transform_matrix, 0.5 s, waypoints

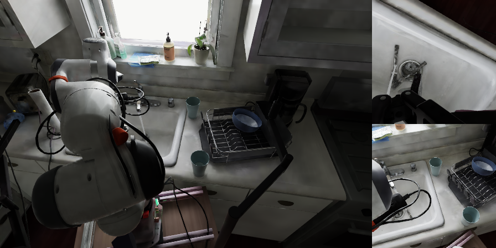R 287 84 484, -1 13 -99, -17 98 13, 88. Camera -383 -137 1094, 69 -12 -72, -17 -98 0
matrix: -0.986 -0.169 -0.012 0.287 -0.169 0.977 0.127 0.084 -0.010 0.127 -0.992 0.484; gripper: 0.088

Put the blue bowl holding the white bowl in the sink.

matrix: -0.990 0.114 0.080 0.376 0.128 0.973 0.190 -0.008 -0.056 0.198 -0.979 0.494
